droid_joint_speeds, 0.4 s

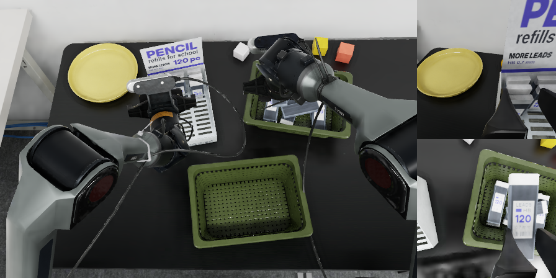R joints 30 119 -86 -23 49 43, 425 -133 145, 33 -12 -93, -2 -99 12, 31. L joints -37 126 -59 -64 -49 25, 463 125 118, 88 15 -44, 15 -99 -2, 39. Camera -3 0 847, 42 2 -91, -2 -100 -4

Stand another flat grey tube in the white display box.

[0.35, -0.33, 0.25, -0.68, 0.02, -0.01, 0.79, 0.08, -0.72, 0.24, -0.16, 0.62, -0.17, 0.62]
